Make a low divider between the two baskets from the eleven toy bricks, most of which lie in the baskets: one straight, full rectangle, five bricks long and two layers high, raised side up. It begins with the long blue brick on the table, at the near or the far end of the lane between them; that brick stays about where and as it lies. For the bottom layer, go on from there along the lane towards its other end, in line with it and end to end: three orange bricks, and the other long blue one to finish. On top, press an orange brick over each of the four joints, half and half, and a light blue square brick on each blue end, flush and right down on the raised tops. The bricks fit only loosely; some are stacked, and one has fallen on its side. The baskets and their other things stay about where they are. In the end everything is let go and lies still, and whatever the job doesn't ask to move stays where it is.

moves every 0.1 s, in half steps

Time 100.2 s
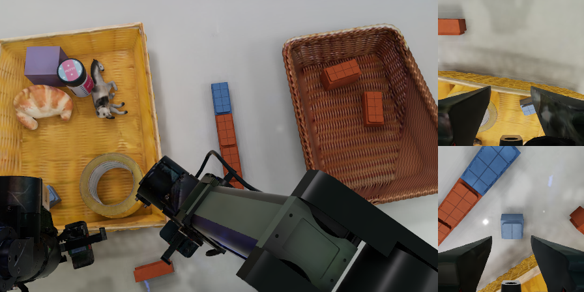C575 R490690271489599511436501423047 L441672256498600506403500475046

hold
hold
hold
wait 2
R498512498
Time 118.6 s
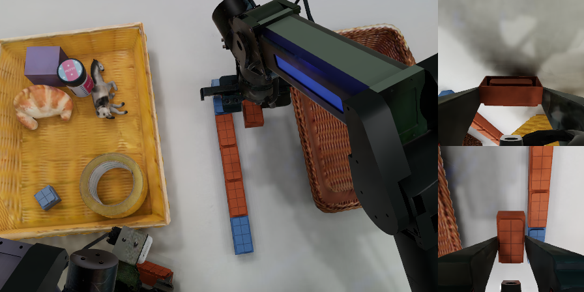C575 R513680315500600500400499491031 L472694248537587532410525536063

R436524498500496498490 L501498510529524492490
R454522500 L499498506523520493490
R470524500 L501498506523520491490
R481526504 L501498504525520491490
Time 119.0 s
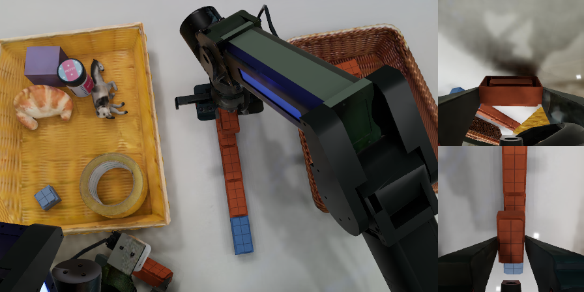C575 R505686314500600499401500489031 L472694249546579539417524550063

R487524504 L500498502521518493490
R492516515 L500500502523522493490
R495508524 L500500502525524491490
R499504520 L502500500523518493490
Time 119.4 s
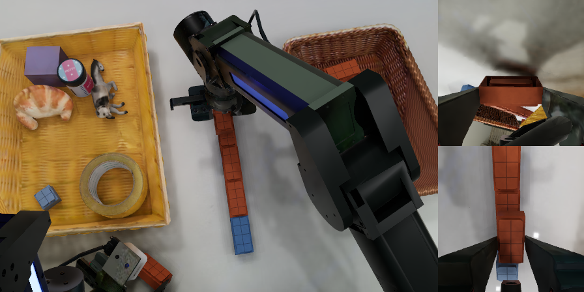C575 R502690315500600500401499489031 L472694249556570544425521562063

R505500511 L502500500523520493490
R507496507 L502500500528524489490
R505494507 L500500498532528488490
R505494507 L501500496534528488490
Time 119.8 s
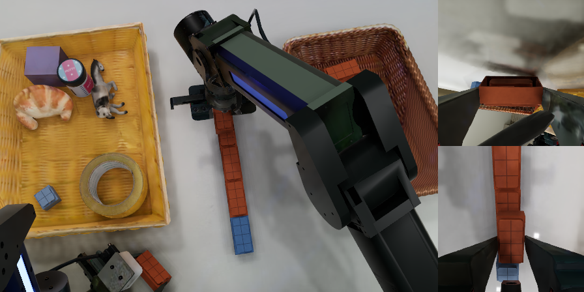C575 R502690316500600499401500490031 L472695249567558546436515575063

R505494507 L502500496532528488490
R505496505 L502500496530526490490
R505496505 L503502494523522491490
R502498502 L505502493519518490490
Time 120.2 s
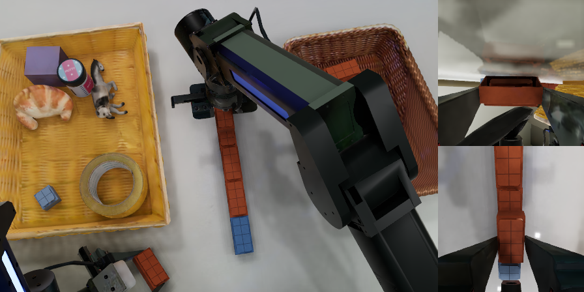C575 R503690316500600500401500490031 L472696250577546545447505585063

L505504493513514494490
L503506492509510495490
L503508492504506499490
L501508492
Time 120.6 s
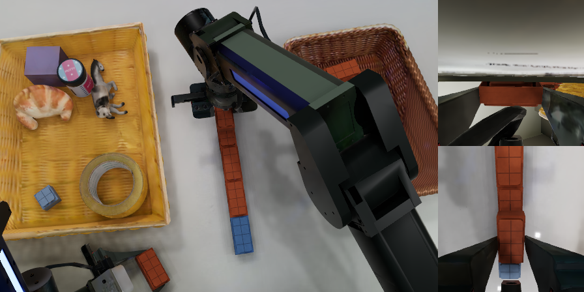C575 R503690317501600500401501490031 L472696250581540544452501588063

L501508494
L499506496
L499506496
L499506496
L499506496
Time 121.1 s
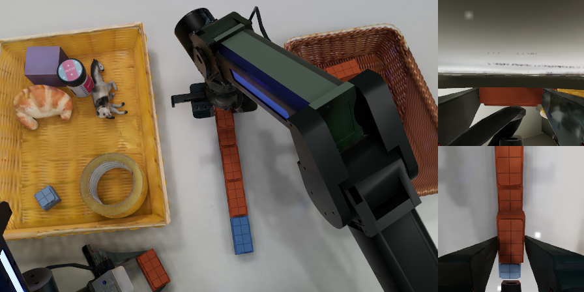C575 R503690317501600500401501490031 L473696249581539543453501588063

L498506498
L498506498
L498506498
L498506500
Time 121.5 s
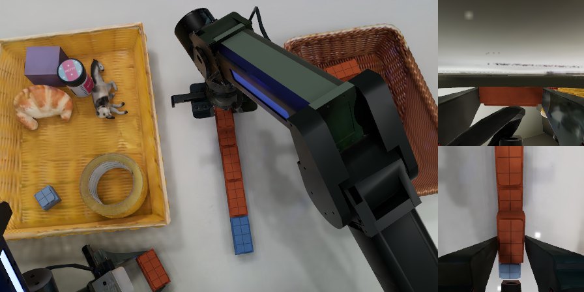C575 R503690317501600500401501490031 L473696249581539543453500588063

R499500504 L498502500
R499500506 L500500500
R501502506 L500502500498498502516
R501502504 L500502502500498500516
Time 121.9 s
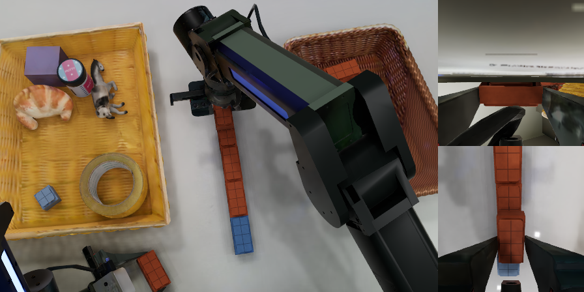C575 R502690318500600500401500490031 L472697249580542544452501587070

R504502502 L500500502500498500514
R504502502 L506484503503504492500
R504504501 L505464505501500494500
R504504501 L506446503499498494500
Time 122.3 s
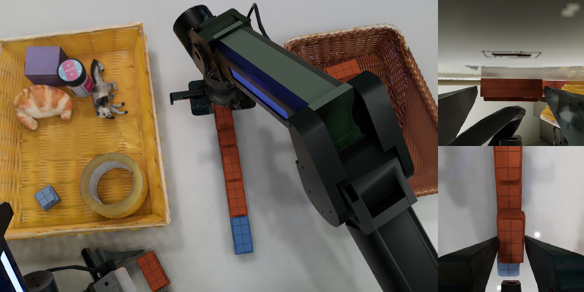C575 R502690318500600500401500490031 L472696248579544544451502587077

R504504501 L503446504492488499468
R502504500 L501454506484480502468
R502504500 L501464508479472505480
L499472510477468505500
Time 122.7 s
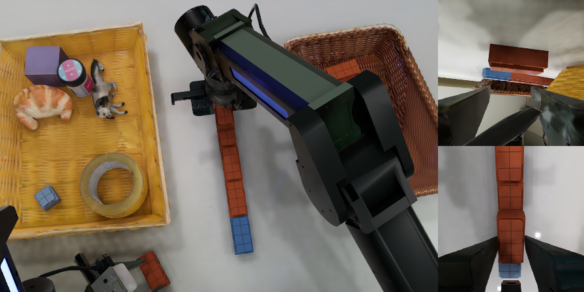C575 R503690318501600500401501490031 L473688248571552547440510579047

R500504500 L498478512475466507500
R500506500 L496482512475466505500
R500510500 L497488510475466505500
R500514498 L497492506473466505500
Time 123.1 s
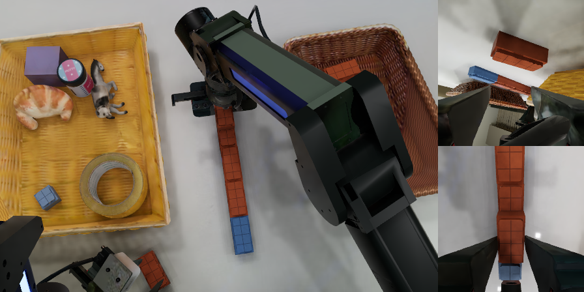C575 R503692318501600499401501490031 L472686249558564551424518563047

R500510500 L499492506473466507500
L497496506471466506500
L498498504471466504500
L498500502471464504500
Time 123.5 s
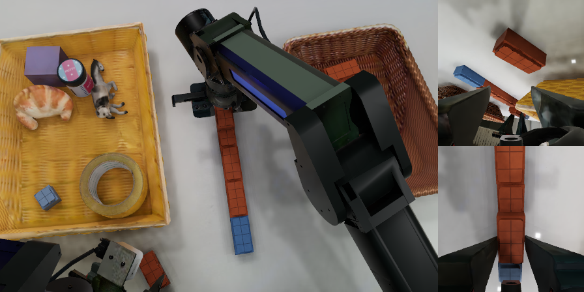C575 R503692318501600499401501490031 L472685249544575549413523543047

L498500502471464506500
L498502502471466506500
L498502500471466506500
L498504498471466506500
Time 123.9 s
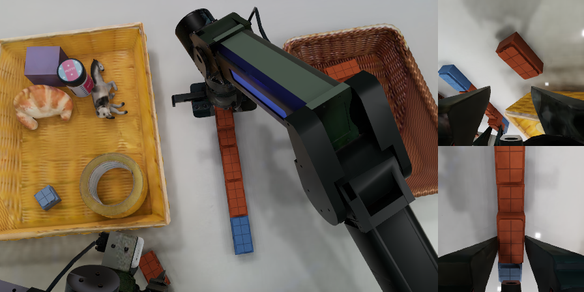C575 R503692318501600500401501490031 L472685249530586542405523520047

L498502500473464507500
L496502499473464507500
L498502500473464507500
L498504500473464507500
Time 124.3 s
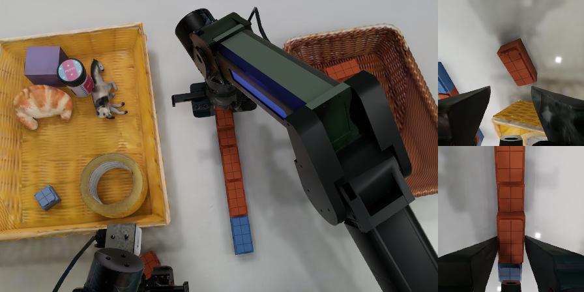C575 R503692318501600500401501490031 L472686249517593531402519496047

L498504500473466509500
L498502502473466509500
L500502502473466509500
L500504500473464509500
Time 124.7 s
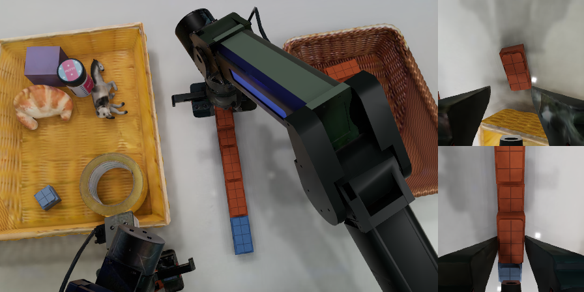C575 R503692318501600500401501490031 L472687249507598517404511474047

L499508496473466507500
L497510496475470507500
L496510498481476506500
L498510500483478506500
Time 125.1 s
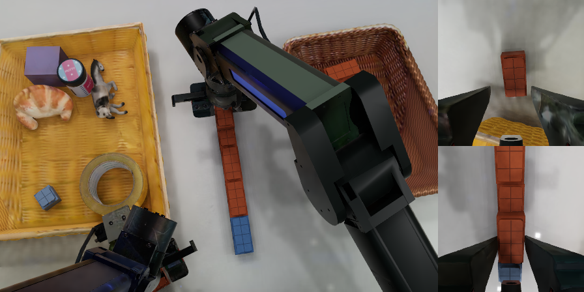C575 R503692318501600500401501490031 L472689249501600504409503459047

L498510502490484503500
L498512500492488503500
L500508502496492501500
L501502504
